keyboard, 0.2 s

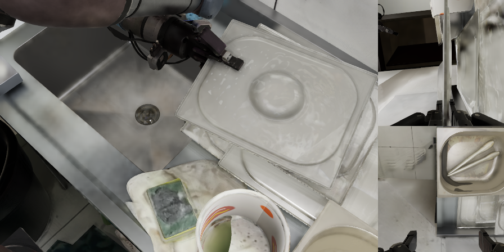R 397 343 -64, 30 89 35, -75 0 66, 88. L 95 648 501, 83 -3 -55, 8 99 7, 11. Camera 758, 0 88 48, 100 0 0

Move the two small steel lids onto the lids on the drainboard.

L> d49 r1 s22 i1 e3 j1 x11
